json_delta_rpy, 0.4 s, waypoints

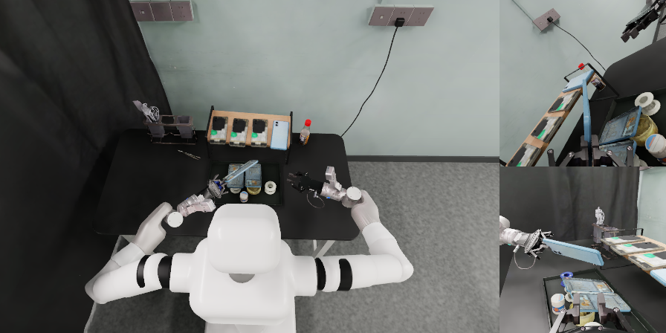R 438 -191 190, 34 94 0, 94 -34 0, 22. L 423 90 180, 65 -76 -5, -59 -47 -66, 4. Camera -173 -7 1263, 53 -1 -85, 1 -100 1

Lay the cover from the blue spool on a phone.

{"right": {"position": {"x": -6.3, "y": 26.2, "z": 0.0}, "rotation": {"roll": 0.3, "pitch": 0.0, "yaw": 6.4}, "grip": 0.31}, "left": {"position": {"x": 2.0, "y": -2.1, "z": 7.5}, "rotation": {"roll": -8.9, "pitch": 8.4, "yaw": -12.4}, "grip": 0.00}}
